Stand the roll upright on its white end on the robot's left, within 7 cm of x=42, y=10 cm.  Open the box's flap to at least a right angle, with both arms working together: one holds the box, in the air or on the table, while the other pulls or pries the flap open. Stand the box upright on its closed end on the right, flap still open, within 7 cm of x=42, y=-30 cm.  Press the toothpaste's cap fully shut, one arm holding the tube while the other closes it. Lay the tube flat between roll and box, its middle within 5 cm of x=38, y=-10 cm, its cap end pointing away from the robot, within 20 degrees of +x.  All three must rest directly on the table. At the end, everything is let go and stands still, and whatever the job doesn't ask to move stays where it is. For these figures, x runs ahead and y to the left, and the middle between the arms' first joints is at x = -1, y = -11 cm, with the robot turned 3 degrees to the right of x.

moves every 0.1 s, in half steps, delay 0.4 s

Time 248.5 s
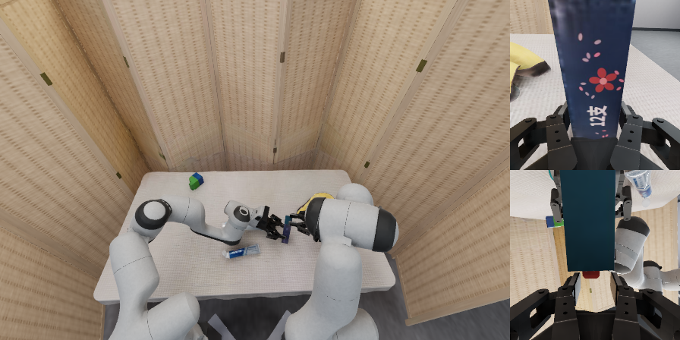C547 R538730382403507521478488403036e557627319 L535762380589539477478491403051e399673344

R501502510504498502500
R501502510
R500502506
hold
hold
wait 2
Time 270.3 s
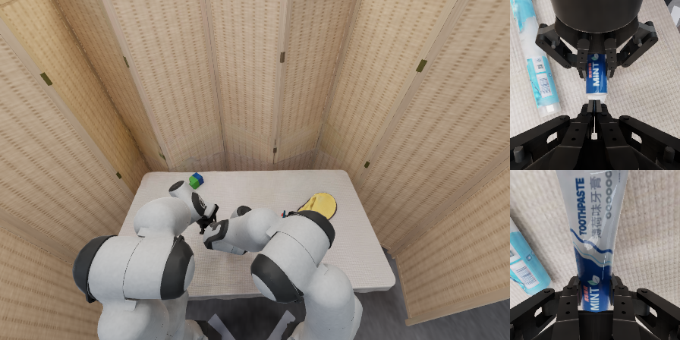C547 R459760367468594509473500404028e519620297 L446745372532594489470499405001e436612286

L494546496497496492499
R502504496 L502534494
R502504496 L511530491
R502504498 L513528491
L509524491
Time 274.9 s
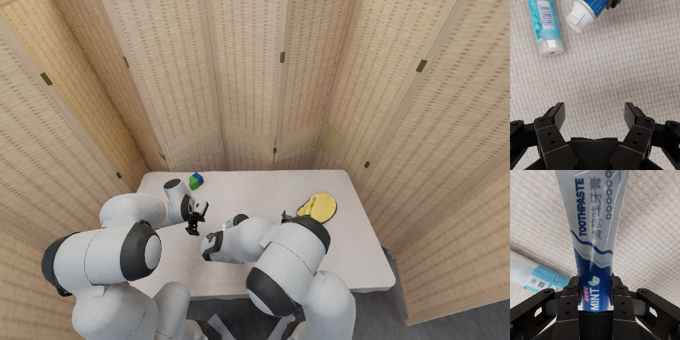C547 R463757370475593526420496440028e516620291 L426749379515599494481497402069e420612291

R569538489501554488490 L490496499
R565544488499544488490
R563548492499538488490 L502504498
R559554494499526488490 L504506498
R554556496499518490490 L504506498
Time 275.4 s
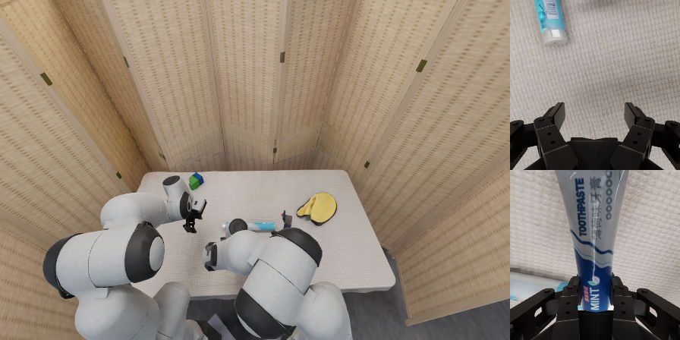C547 R468758369485593532405495471028e510621283 L422746381510599495482497402069e422612290

R546548497499512490490 L506506498
R540546499501508492490 L506506498
R538542501503508492490 L506504498
R536542500503506492490 L504504500
R538542501503504492490 L504502500
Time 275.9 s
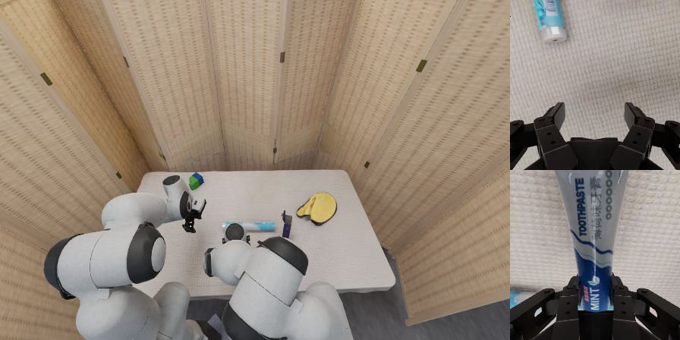C547 R471763368492594533401496487028e503624279 L421745381510599495482497402069e422612290

R540542503503504492490 L504502502
R540542503503502490490 L504502502
R540542503503502490490 L504502502
R540536503503500490490 L504502502
R540530501503500490490 L502502502
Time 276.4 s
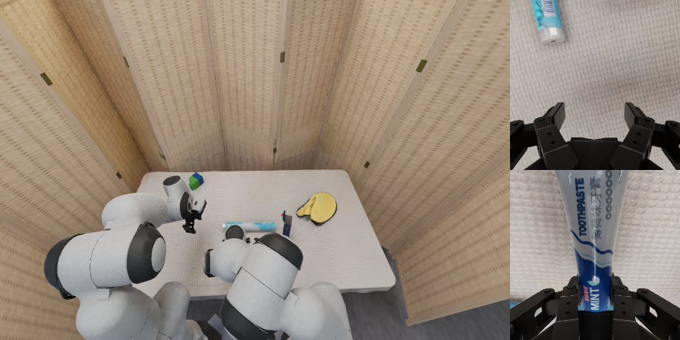C547 R471767368492594533401496490028e502626282 L422746381510599495481497402069e422612290

R540526499503500490490
R540522499503502490490
R538522499503502492490
R538522499503502492490
R536520498503500492490
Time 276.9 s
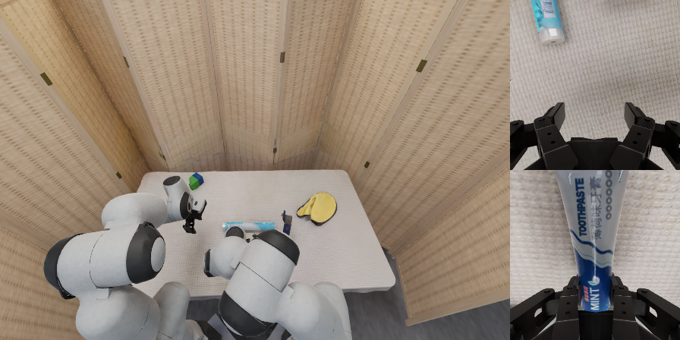C547 R471770368493594533401496490028e500628285 L422746380510599495481497402069e422612290

R528516496501500492490
R518508495
R508500495
R504496494
R504496494
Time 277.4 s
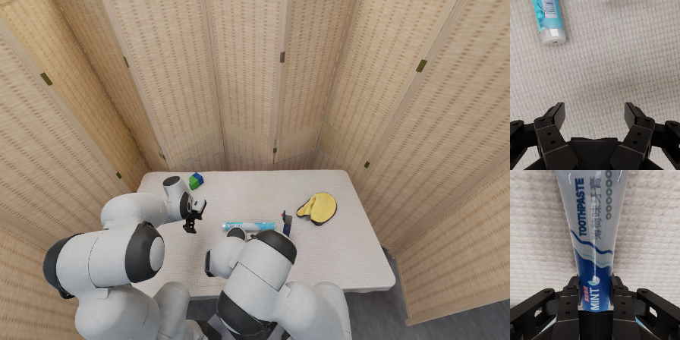C547 R474771369495594534400498491028e499629286 L422746381510599495482497402069e422612290

R502496494
R498498496
R494498498
R494498498
R496498500
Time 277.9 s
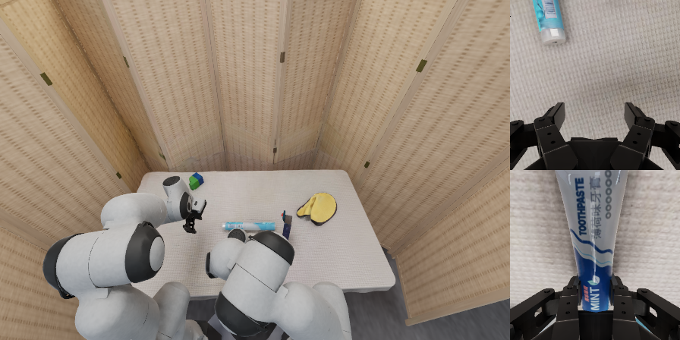C547 R476773368497594534400501490028e498630286 L422746381510599495482497402069e422612290

R496498500
R494498502
R494498502
R494498502500500504530
R494498502500500502530
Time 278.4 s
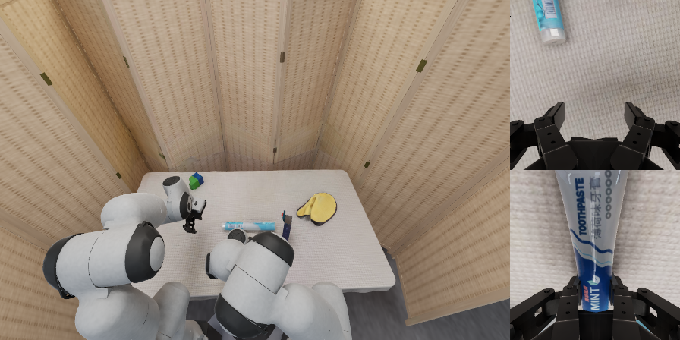C547 R477773368498594534401501490028e498630285 L422746381510599495482497402069e422612290

R496498502500500502530
R496498500500500502523
R498500498500500502511
hold
hold
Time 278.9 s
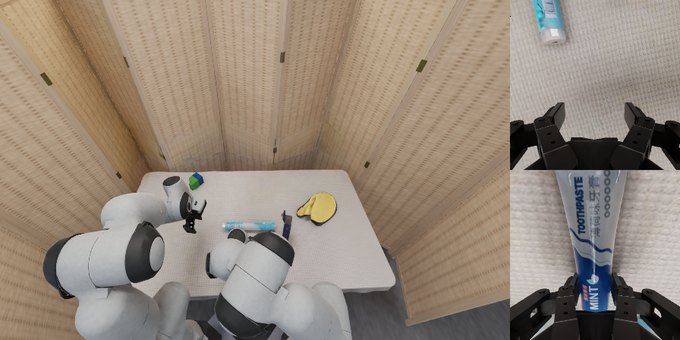C547 R476773368497594534400501490041e498630285 L422746381510599495482497402069e422612290

hold
hold
hold
hold
hold
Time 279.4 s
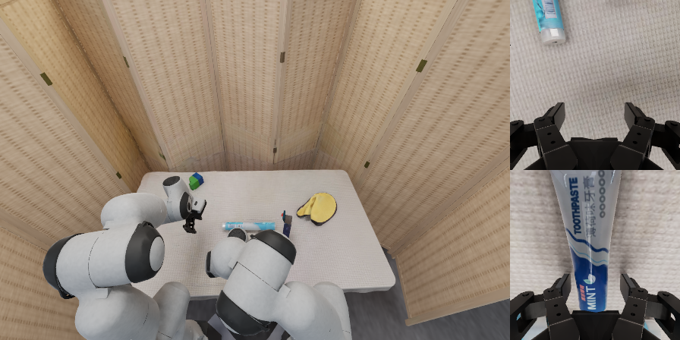C547 R476773368496594533400499491058e499629286 L422746381510599495482497402069e422612290

R504500500
R504500500
R504470498 L504500502
R504442498 L508500503
R504414496 L512500503
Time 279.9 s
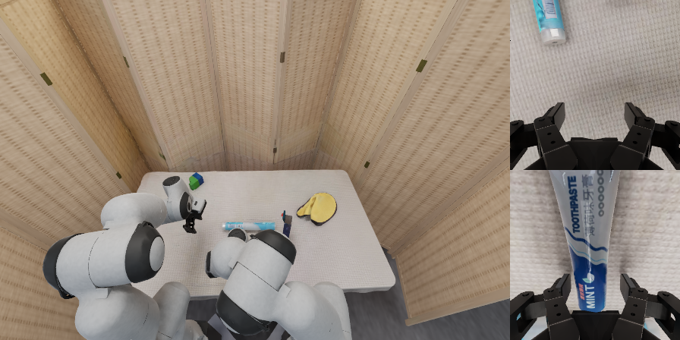C547 R475772368496594534400499491058e499629286 L422746381511599495482497402069e422612290

R499428486 L512500503
R508428476492502501500 L540506509501498508500
R520428475490502501500 L565510514501494512500
R527428480490502499500 L579512517501494516500
R539430479490502501500 L595516520501496516500
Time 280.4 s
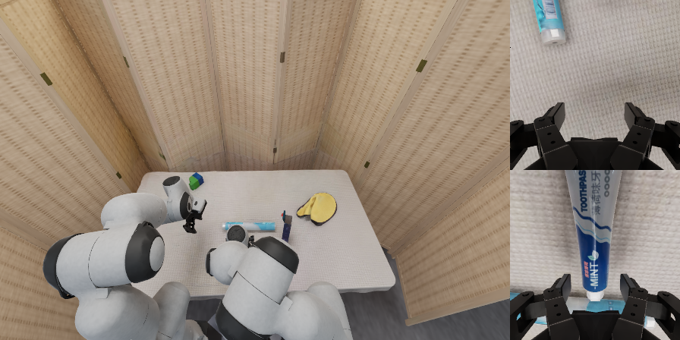C547 R476766371497593536401501490058e499628281 L422746381511599495482497402069e422612290

R546436475488502501500 L597518522501496514500
R554444473486502501500 L596518528501494512500
R566452474484502501500 L594518534501494512500
R574458475484500499500 L590518536501494512500
R582462477484496499500 L588520534499492514500
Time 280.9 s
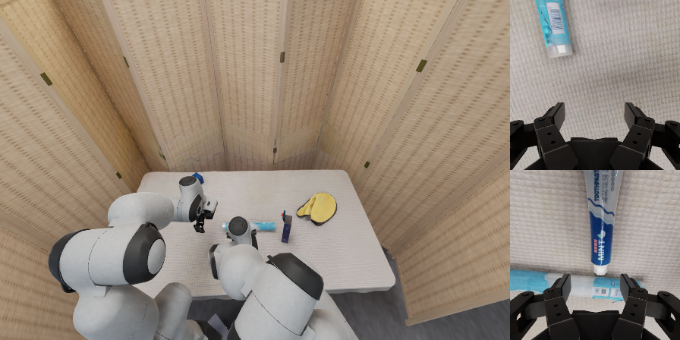C547 R480750370497594535401501488058e509620268 L433747382501600497485497401069e422613292

R585464482484494497500 L586520534499492516500
R589460486486496497500 L584520536499492518500
R591456488488496497500 L584522538499492520500
R565458490492498495500e478520432 L556518534499494516500
R563454490494498496500e467528428 L554520536499494516500
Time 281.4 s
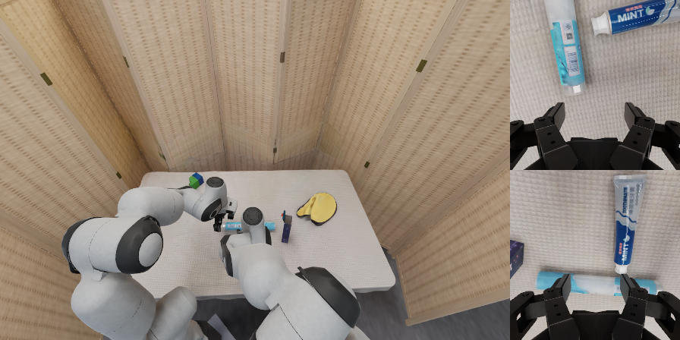C547 R493742367496596526401499489058e518616261 L452750385492600499489499401069e419616300

R567450488494498494500 L554520538501494518500
R579446489494498494500 L558520540501492520500e529548572
R569452492496498496500 L552520537501494518500
R563456492496498496500e465528452 L548518537503494516500
R553462491496498496500e465526460 L536518536503494516500
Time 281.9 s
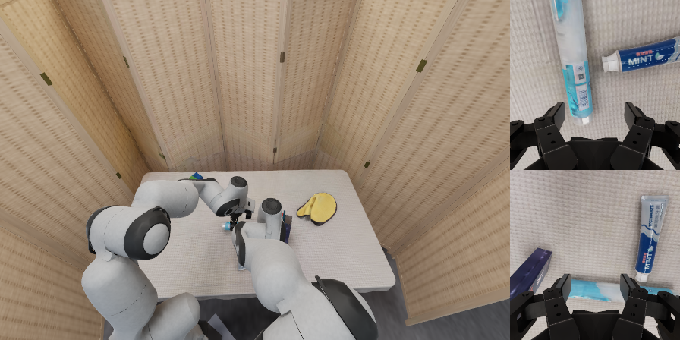C547 R506739365495598517401497486058e521615258 L467751387485599499492498400069e420620309

R547464493496500496500 L528516536503494516500
R540464495498500498500 L522516536503494516500
R532464496 L518514535503496514500
R526468496498500500500 L512514533503496512500
R522470495e477518476 L508512533505496512500
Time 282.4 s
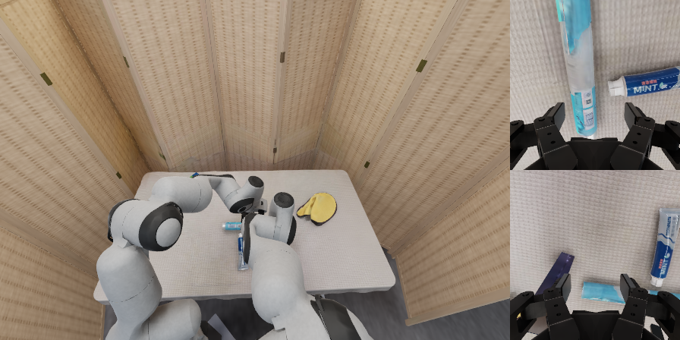C547 R519734364497599512401499484058e517618251 L479753389477597498495497400069e426625318

R522472493e475518478 L506512532505496512500
R522470495498500498500 L506510530505496512500
R520468497 L506510530505496512500
R514470499 L502510530505498512500
R508472501 L496508528505498510500
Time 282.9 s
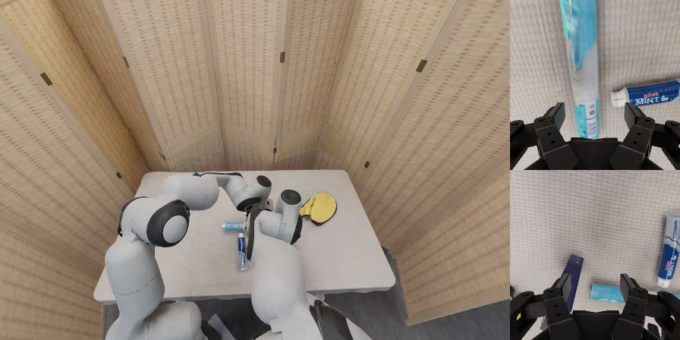C547 R525732363497599510401498484058e516619250 L485754391474597498497497400069e428629322

R504474500 L490508527503498510500
R502476498 L486508527503498510500
R502476498 L486506527505498510500
R502476498 L488506527505498508500
R500476500 L493508522504498506500
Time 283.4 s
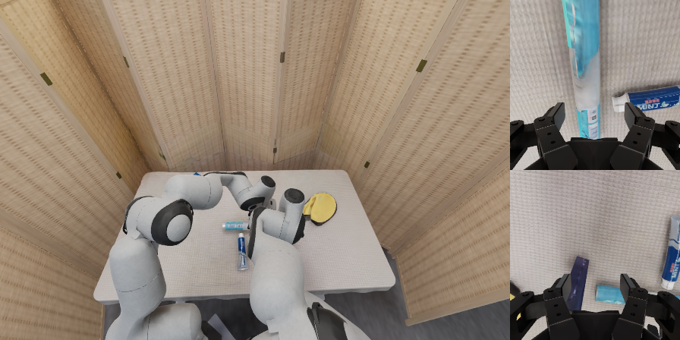C547 R527731363497600509401499484058e514620250 L487755391473596498497497400069e430630324

R498480502 L497506514
R496488502 L500504506
R496496500
R496502498
R498506498 L498496500
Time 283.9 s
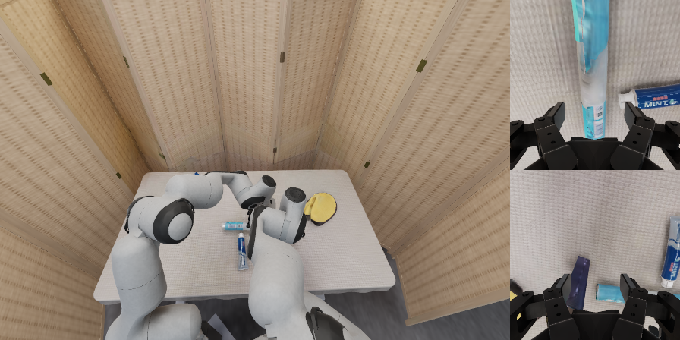C547 R528729363497600509401499484058e513621249 L486755394470595499498498400069e430632325

R498506498 L498494500
R500506498 L498496498
R500506498 L498496498
R500506498 L498496498
R500506498 L498496498
